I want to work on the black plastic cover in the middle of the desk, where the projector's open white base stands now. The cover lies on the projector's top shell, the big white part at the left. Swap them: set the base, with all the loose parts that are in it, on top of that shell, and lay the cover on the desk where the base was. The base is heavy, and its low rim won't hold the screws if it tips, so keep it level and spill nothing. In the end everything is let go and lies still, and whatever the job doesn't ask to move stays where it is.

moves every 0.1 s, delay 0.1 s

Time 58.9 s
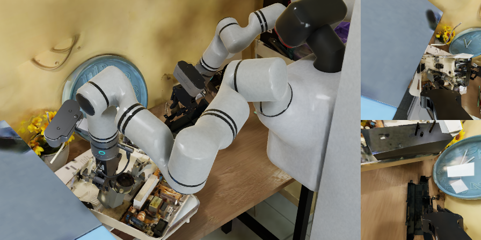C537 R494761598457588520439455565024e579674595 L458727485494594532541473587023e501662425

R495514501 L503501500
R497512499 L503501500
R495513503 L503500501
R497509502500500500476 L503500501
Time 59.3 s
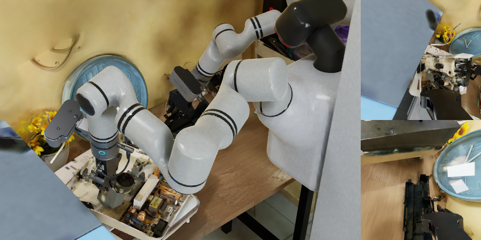C537 R492767600457588520439455565024e577677592 L458727485494594532541473587023e501662425

R499503498499500500476 L503501500
R500500499500500500487 L503501500
L503500501
L503500501
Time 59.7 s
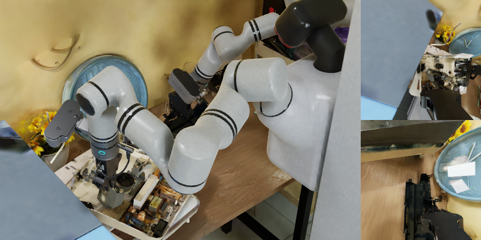C537 R492768600457588520439455565003e576678591 L458727485494594532541473587023e501662425

L503501500
R506489500 L503501500
R512477501 L503500501
R508481506 L503500501
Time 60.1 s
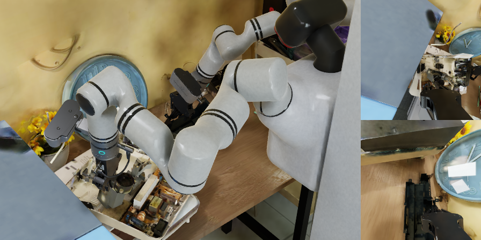C537 R493765598457588519438456565003e577677593 L458727485494594532541473587023e501662425

R502492508 L503501500
R500499503 L503501500
L503500501
L503500501
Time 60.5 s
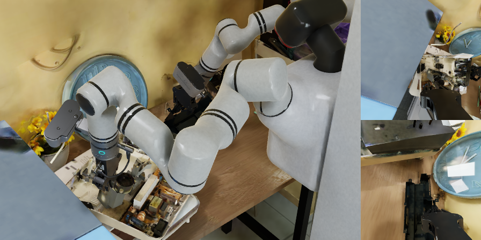C537 R495762600457588520439455565003e581675597 L458727485494594532541473587023e501662425

L503501500
L503501500
L503500501
L503500501
L503501500
L503501500
L503500501
L503500501
L503501500
L503501500
L503500501
L503500501
L503501500
L503501500
L503500501
L503500501
L503501500
L503501500
L503500501
L503500501
R514500495499495500498 L503501500
R528500490499490500498 L503501500
R536501491500490500498 L503500501
R535500492501490500498 L503500501
R535500490501489500498 L503501500
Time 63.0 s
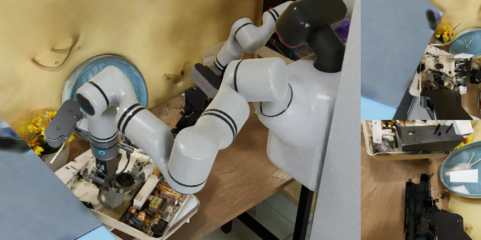C537 R505762595455588513431456557003e589674603 L458727485494594532541473587023e501662425

R534500490501489500498 L503501500
R532501485500487500498 L503500501
R529501481500485500498 L503500501
R522500484500489500498 L503501500
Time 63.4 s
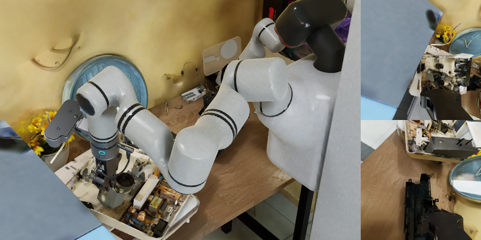C537 R518762588453588505421456543003e600674609 L458727485494594532541473587023e501662425

R518500482500488500498e516503505 L503501500
R518500476500484500498e515502504 L503500501
R520501469499483500498 L503500501
R517501471500484500498 L503501500
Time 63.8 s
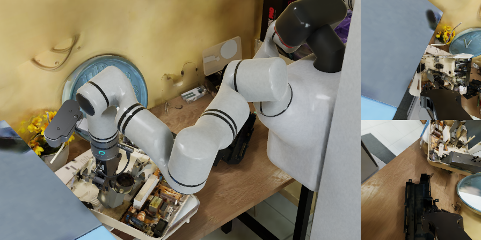C537 R527763578453588494413455522003e606673611 L458727485494594532541473587023e501662425

R511501480500490500498 L503501500
R508502484500492500498 L503500501
R508503484500491500498 L503500501
R508503484499492500498 L503501500
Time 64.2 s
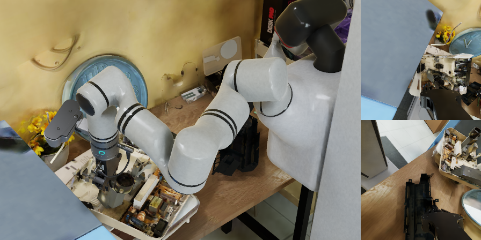C537 R530763571454588488411455511003e607673612 L458727485494594532541473587023e501662425

R507502487499494500498 L503501500
R505504491500497500498 L503500501
R503507494e503513497 L503500501
R502508494e503515497 L503501500
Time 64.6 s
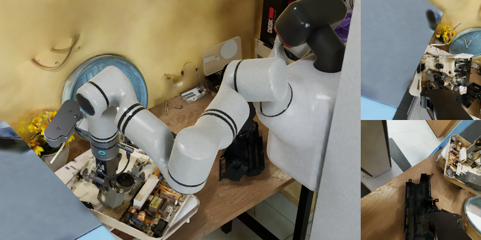C537 R533765568455588485411455505003e608674612 L458727485494594532541473587023e501662425

R502508494 L503501500
R502507495 L503500501
R502507495 L503500501
R501504496 L503501500
